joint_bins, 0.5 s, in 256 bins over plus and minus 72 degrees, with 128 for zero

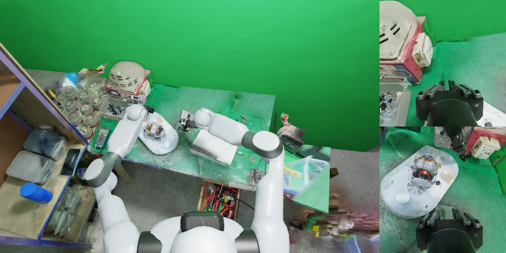R joints 26 76 -85 61 64 -26 -23, 672 58 70, 37 41 -83, 92 -27 28, 30. L joints -2 -62 34 -47 -63 42 -5, 804 233 66, 64 -12 -76, -25 -97 -6, 11. Camera 3 36 1282, 48 -3 -88, -3 -100 1

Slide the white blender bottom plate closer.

127 133 124 118 123 134 118 85 119 121 143 144 121 128 136 29
